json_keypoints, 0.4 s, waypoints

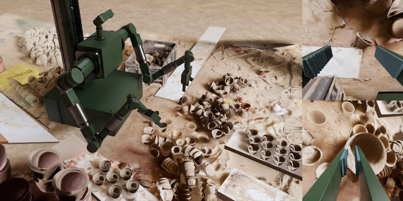R 450 -156 162, 52 30 -80, 77 -56 29, 12. L 475 395 128, 0 0 -100, -2 -100 0, 86. Camera 873 -1470 1294, -28 78 -56, 94 34 0
{"right": {"points": [387.8, -191.5, 257.9, 437.5, -146.5, 157.1, 462.5, -164.7, 166.5]}, "left": {"points": [475.2, 394.9, 247.8, 474.0, 341.9, 127.9, 476.5, 447.6, 127.8]}}

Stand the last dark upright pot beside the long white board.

{"right": {"points": [299.4, -241.2, 226.4, 356.2, -205.1, 126.5, 370.7, -217.7, 132.2]}, "left": {"points": [474.2, 393.0, 247.1, 473.0, 340.0, 127.1, 475.5, 445.8, 127.1]}}
